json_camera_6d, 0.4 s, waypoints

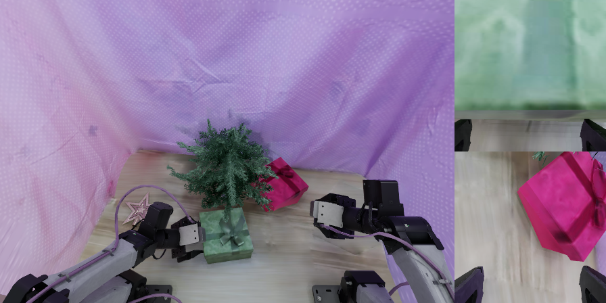R 267 179 671, -47 9 88, 15 -97 19, 63. L -91 290 764, 73 26 63, 16 84 -52, 74. Camera 828, -3 -64 -77
{"right": {"position": [0.267, 0.179, 0.671], "rotation": [-0.871, -0.222, -0.439, 0.154, -0.970, 0.186], "gripper": 0.063}, "left": {"position": [-0.091, 0.290, 0.764], "rotation": [0.666, -0.478, -0.573, 0.156, 0.840, -0.519], "gripper": 0.074}}

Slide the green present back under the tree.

{"right": {"position": [0.267, 0.179, 0.672], "rotation": [-0.872, -0.222, -0.437, 0.154, -0.971, 0.185], "gripper": 0.063}, "left": {"position": [-0.090, 0.288, 0.765], "rotation": [0.662, -0.474, -0.581, 0.157, 0.845, -0.511], "gripper": 0.073}}
